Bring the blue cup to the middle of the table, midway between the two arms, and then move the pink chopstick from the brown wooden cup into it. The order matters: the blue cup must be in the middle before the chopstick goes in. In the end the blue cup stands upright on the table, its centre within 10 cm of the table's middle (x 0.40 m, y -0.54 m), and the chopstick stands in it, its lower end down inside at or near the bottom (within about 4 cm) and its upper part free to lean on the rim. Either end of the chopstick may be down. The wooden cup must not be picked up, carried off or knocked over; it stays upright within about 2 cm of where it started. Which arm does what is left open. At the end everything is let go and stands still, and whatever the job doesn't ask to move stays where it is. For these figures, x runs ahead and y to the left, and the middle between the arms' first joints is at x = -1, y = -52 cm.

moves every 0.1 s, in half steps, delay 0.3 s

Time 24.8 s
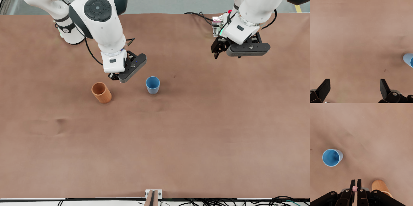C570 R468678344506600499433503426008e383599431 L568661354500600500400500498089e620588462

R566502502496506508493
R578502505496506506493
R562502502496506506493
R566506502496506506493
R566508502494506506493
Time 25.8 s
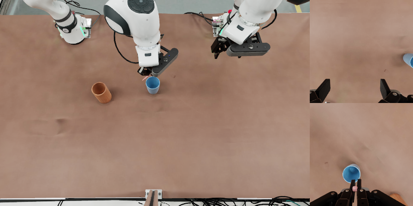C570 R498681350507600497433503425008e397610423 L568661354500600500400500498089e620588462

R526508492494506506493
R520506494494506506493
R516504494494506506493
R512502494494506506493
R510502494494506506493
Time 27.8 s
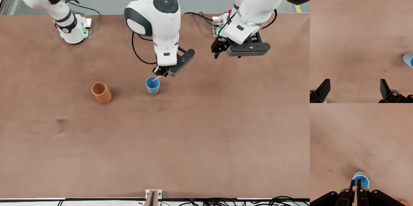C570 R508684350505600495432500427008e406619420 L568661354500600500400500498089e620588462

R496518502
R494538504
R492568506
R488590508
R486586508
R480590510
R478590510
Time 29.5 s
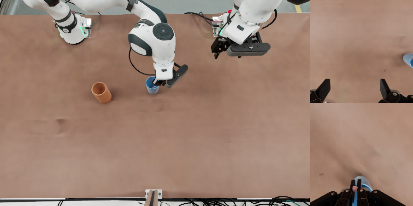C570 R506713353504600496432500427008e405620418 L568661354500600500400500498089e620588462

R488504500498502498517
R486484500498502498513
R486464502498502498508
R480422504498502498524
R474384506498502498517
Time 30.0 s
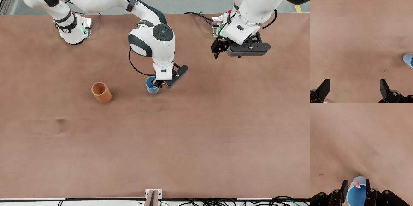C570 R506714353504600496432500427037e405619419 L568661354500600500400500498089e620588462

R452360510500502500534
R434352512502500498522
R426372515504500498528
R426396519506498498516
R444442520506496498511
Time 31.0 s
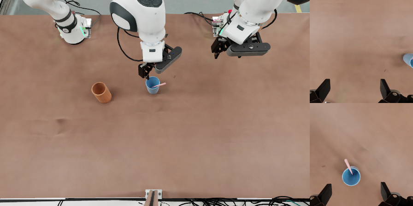C570 R496682351504600492430497428090e396608425 L568661354500600500400500498089e620588462

R486502518504496496500
R486504514
R488508512
R492512510
R498512506
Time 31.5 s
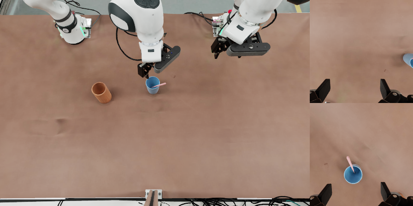C570 R495682352506600494431500427090e395606426 L568661354500600500400500498089e620588462

R502508502
R504502498
R504498496
R504498496
R504498496
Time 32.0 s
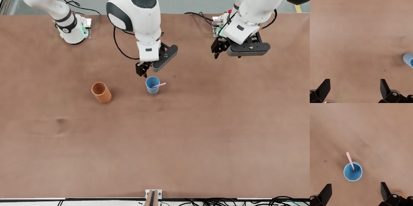C570 R493683354505600495432500427090e393605427 L568661354500600500400500498089e620588462

R504498496
R504498496
R506498496
R506498496
R506498496
R504500498
R504502498
R502504500
R502504500
R502504500
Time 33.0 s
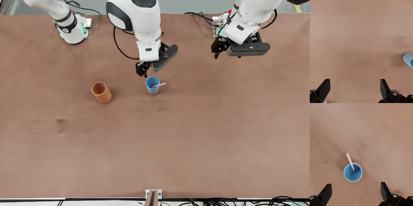C570 R494683354506600494432500427090e393605427 L568661354500600500400500498089e620588462

hold
hold
hold
hold
hold
hold
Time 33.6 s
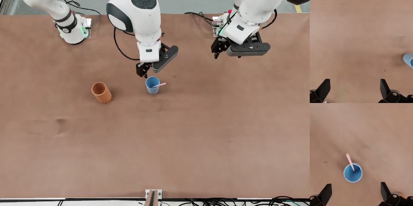C570 R494683353506600495432500427090e394605427 L568661354500600500400500498089e620588462

hold
hold
hold
hold
hold
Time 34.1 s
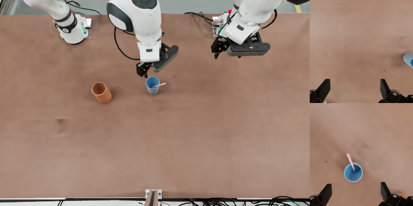C570 R494683354506600495432500427090e394605427 L568661354500600500400500498089e620588462

done
